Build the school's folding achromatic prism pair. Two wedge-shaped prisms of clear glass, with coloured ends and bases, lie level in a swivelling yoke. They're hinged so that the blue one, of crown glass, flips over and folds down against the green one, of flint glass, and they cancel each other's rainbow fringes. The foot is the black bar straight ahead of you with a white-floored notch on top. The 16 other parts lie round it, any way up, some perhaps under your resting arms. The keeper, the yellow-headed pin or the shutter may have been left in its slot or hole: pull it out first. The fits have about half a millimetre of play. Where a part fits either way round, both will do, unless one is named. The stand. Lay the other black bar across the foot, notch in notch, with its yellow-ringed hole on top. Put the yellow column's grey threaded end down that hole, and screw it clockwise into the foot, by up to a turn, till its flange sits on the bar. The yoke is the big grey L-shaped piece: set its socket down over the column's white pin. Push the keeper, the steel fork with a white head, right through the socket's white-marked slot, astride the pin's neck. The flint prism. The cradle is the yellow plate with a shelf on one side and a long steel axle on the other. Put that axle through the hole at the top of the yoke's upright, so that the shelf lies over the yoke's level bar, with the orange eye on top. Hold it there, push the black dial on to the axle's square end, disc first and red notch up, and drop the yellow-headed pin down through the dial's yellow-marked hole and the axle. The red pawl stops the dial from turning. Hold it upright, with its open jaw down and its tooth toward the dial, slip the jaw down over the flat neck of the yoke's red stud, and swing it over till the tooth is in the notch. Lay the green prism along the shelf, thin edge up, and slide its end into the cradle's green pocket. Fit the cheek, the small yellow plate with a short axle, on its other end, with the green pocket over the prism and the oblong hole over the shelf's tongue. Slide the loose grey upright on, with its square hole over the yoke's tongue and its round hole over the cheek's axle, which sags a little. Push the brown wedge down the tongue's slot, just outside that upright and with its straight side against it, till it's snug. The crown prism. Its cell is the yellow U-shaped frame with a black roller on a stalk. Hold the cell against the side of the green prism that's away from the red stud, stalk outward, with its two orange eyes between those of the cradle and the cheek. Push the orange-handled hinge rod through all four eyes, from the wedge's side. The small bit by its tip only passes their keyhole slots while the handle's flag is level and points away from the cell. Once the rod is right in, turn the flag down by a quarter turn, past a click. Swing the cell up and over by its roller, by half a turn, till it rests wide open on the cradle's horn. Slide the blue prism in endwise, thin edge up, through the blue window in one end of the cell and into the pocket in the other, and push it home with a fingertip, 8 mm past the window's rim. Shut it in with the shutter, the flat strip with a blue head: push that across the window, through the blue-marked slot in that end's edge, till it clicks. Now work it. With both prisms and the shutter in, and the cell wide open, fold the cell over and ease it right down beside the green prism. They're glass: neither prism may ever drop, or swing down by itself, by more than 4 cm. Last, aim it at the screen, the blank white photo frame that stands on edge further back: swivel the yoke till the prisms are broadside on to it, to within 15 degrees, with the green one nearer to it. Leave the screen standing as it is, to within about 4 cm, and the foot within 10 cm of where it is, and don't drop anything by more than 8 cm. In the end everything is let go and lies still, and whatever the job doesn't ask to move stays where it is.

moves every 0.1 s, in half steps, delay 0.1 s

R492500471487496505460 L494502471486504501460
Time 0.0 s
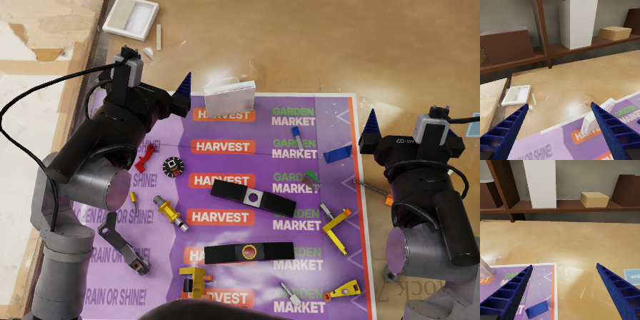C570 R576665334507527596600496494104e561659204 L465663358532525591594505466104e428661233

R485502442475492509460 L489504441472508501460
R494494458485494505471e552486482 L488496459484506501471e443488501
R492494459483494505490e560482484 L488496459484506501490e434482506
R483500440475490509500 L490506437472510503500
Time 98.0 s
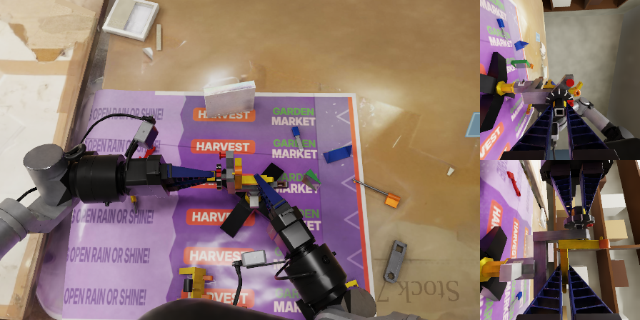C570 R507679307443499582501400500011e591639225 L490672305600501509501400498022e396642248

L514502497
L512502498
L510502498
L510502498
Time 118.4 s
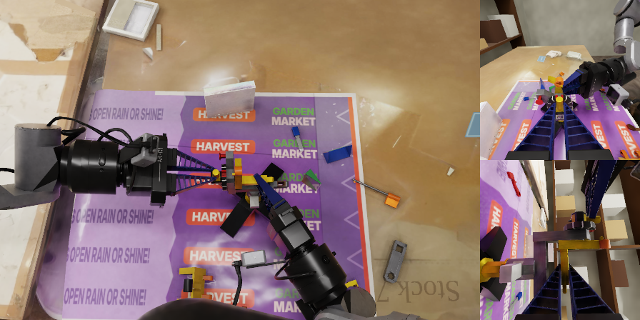C570 R507679306442499582501400500016e591639225 L491667303597523503503501400021e390599272

R502504502
R502504502
R502504502
hold
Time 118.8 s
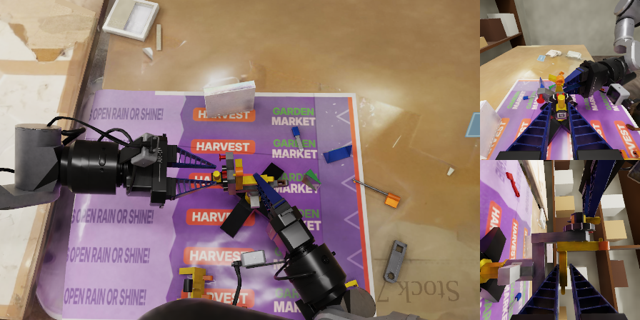C570 R507679306442499582502400500019e591639225 L491668303597523503503500400028e389599272

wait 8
R505502495 L470492504502498500500
R508502490 L442484507502496500500
R508502490 L451492507
R508500490 L482498532506486497515
R510498490 L496500562511474492515
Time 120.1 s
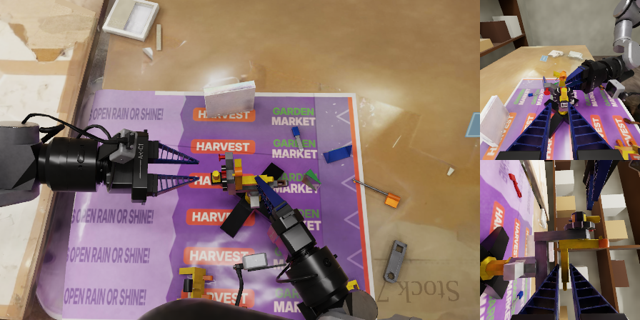C570 R508679305442500582501400500019e592638225 L484665306597522507506503400032e387597269

R508500490 L498502551509478494508
R508498490 L499502549509478494500
R510498488 L502500565511472494500
R508498490 L501504549507480495500
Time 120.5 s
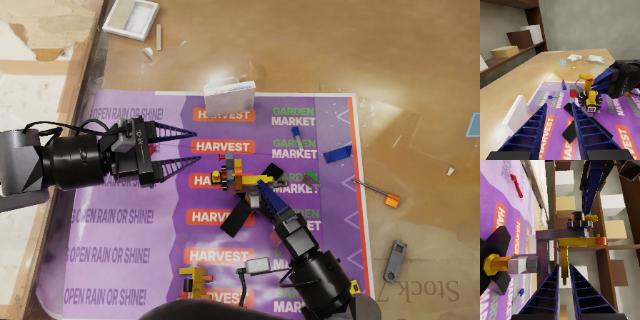C570 R509679303442500582501400500019e593638224 L484664318595515526524510403043e386601268

R508498490 L498502551507480495500
R510498488 L497500568511472494500
R510500490 L497502549507478497500
R510498490 L480504543504476501500
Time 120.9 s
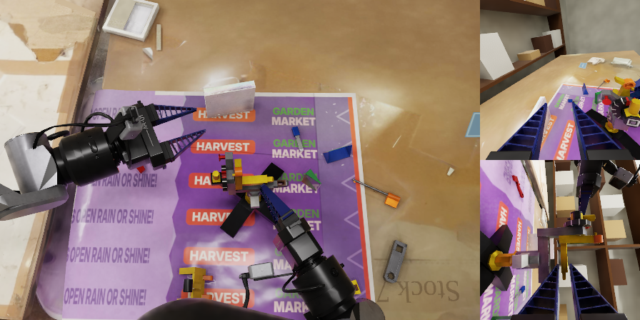C570 R511679301442500582501400500019e594637222 L484664330590509542540515410043e387608267

R514496489 L462502556505470505500
R513498491502500502500 L473502538501478504500
R513496491 L463500531499480506500
R517498491502498502500 L446502537498474511500
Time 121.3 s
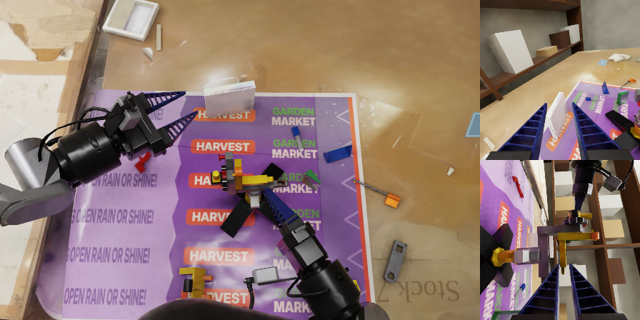C570 R513679299442499581502400500019e595636221 L478665340581510558555519419043e386610265

R517498491 L453502529496478509500
R519498494502498500500 L456500527496480509500
R519494494502496502500 L444502535496474513500
R518494497 L454500527498478511500
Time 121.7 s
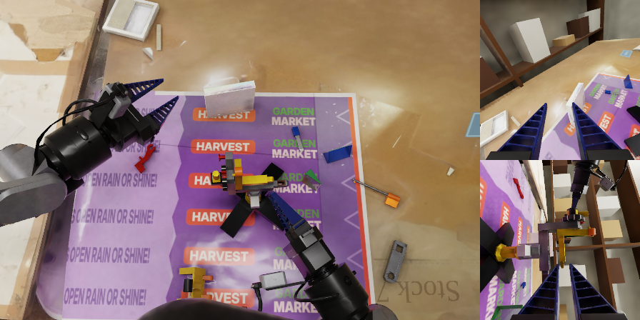C570 R515678297440497580504400499019e597635221 L467665347568517571568522430043e383608261

R517496495504498499500 L458500524498480509500
R519494492504496501500 L446500535496474511500
R519496494 L455498531498478511500
R520494496504498501500 L454498517492480512500
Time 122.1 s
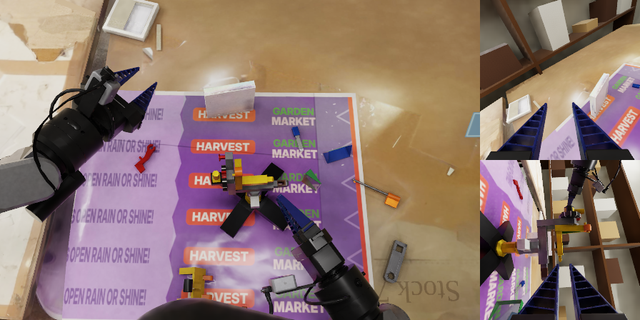C570 R518678296438496579504400498019e599633220 L456665354553524582577527442043e381604261

R521492492 L437502510483476517500
R527494493504496501500 L442498487477484519500
R525494491503494504500 L456498464470492516500
R527494493504496501500 L460500453467494517500
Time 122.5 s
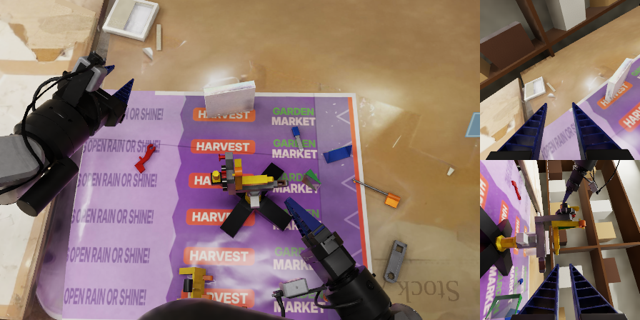C570 R522677294436493577507400496019e600631220 L443666354536542583582529450043e380593261

R525494491504496501500 L464498452468494516500
R525494491504496501500 L466504448466496515500
R527494491504496501500 L468510447466498515500
R523494494e509494484 L485528454475502507500
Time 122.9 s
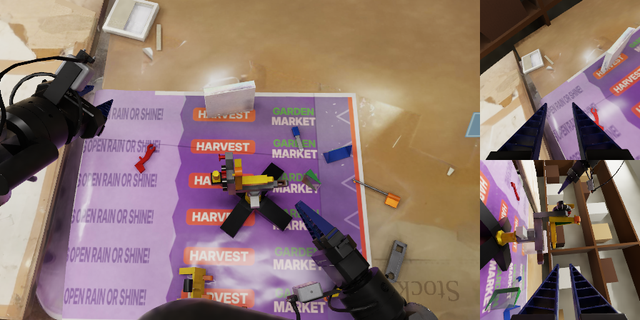C570 R527676292434490574509401494019e602629220 L434668343526566571580526446043e379581258

R519494494502498500500e507496484 L500548459482504499500
R519494494502498502500 L504562456480504500500
R514496497 L501538471488502500500
R511498496502498500500 L508538476491504498500
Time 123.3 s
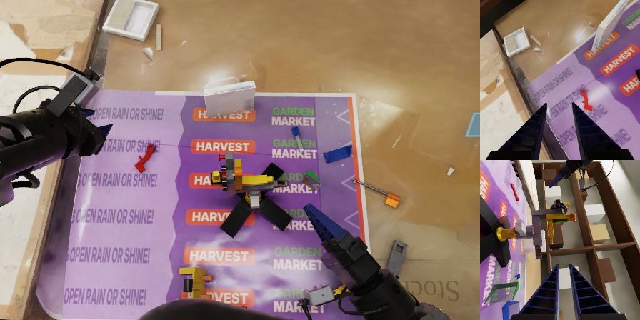C570 R530675291432489573509401493019e603628218 L434677335526576560579519442043e380581258

R513496495502496502500 L512556469487506496500
R517494495 L511568461485508497500
R511496496 L505544475491504498500
R511496496502498502500 L505544475491504498500
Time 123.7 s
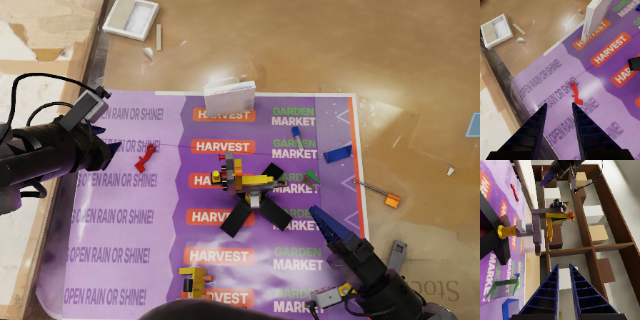C570 R533675290431488572510401493019e604627218 L436687329530579553577513437043e381584261

R513494493 L512556469487506496500
R515496495504498501500 L509562464485506497500
R511496496 L505544475491504496500e500528502
R509498496e504500489 L505538485493504497500e500530502
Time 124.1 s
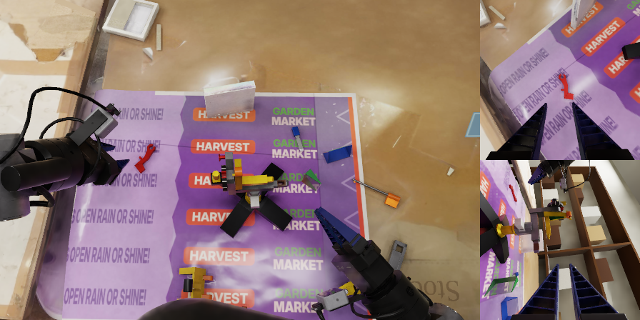C570 R535674289431486570511401491019e604627217 L438697324534582545574506433043e382589263

R509496496502496500500e504500487 L509536492494502499500
R512496498 L509530496
R510496500 L505526495498500498500
R506498497 L503522495498500498500
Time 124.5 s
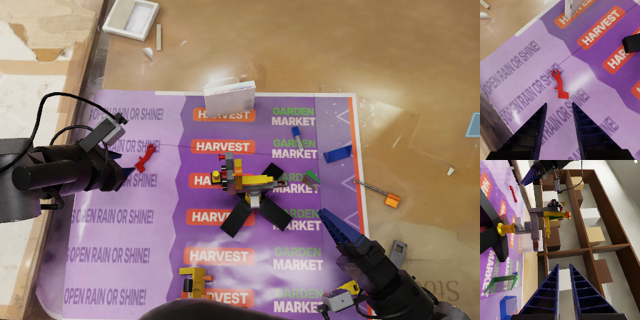C570 R536674288429485569511401491019e604627216 L440704322536583542573503432043e383594265

R506496497 L506516497498502498500
R506496497500500502500 L506514497
R506496497 L504514497498502498500
R506498497 L505514495
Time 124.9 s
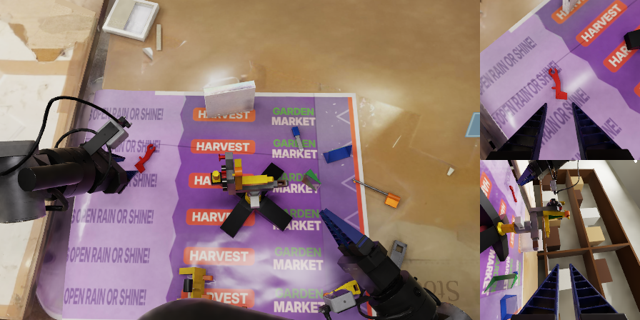C570 R537673288429485569512401491019e605626216 L441707322537584541573502431043e384597266

R506498497502498502500 L504514497
R504498497 L502508498
hold
hold
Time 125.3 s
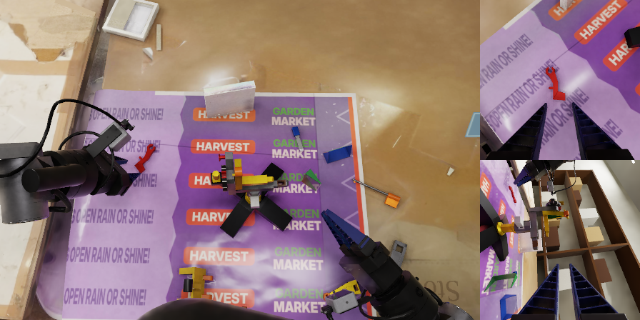C570 R538673288429484569513401490019e604626216 L442709321537584540572501431043e384599266

hold
L503510504
L508518509
L510520508
L505514507
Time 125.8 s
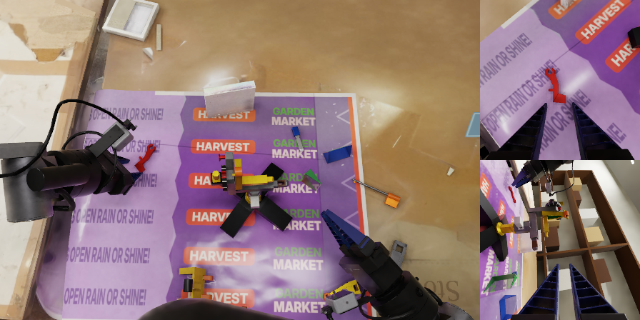C570 R538673288429484568513401490019e604627216 L442712322537584540572501431043e385600267

L505514505
L507514503
L505514503
L502508502
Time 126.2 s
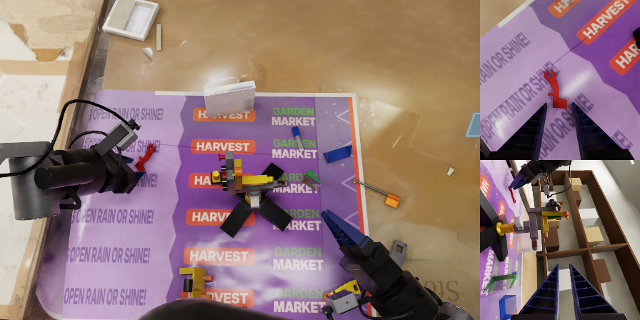C570 R538673288429484568513401490019e604626216 L444714324537584540572501431043e387603269

L502506502
L504508501
L504504499500502500460
L502502498500502500460
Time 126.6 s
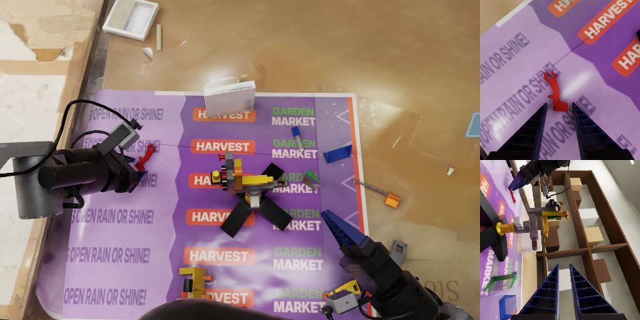C570 R538673288429484568513401490019e604626216 L444716324537584540572501431036e388604269

L500500498500500500472
L500500500500500500477
L500500500500500500477
L500500498500500500477
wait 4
L502460500500496500490
L504418501502492500490
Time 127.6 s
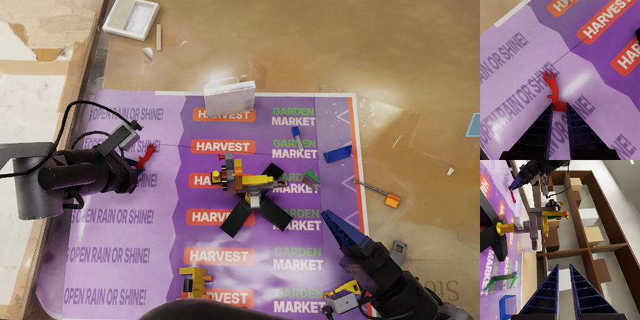C570 R538673288429484568513401490019e604626216 L444715324537584540573501431023e387603268

L520412508509480496490
L527430503513470493490
L529440494511468494490
L526440499511466494490
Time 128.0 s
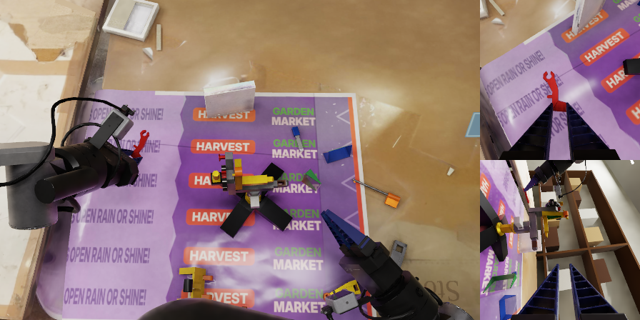C570 R538673288429484568513401490019e604626216 L446699325530580552584504446023e383598264

L529442501513466491490
L528446497511468492490
L528452497508468490490
L526458499508468486490
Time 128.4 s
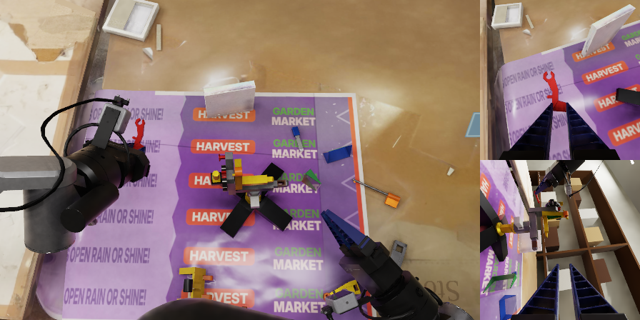C570 R538673288429484568513401490019e604626216 L450687326518574565596503471023e383601264

L526462499505468485490e516540509
L524464497505466485490e521546512
L522466498505466483490
L522466500505468485490
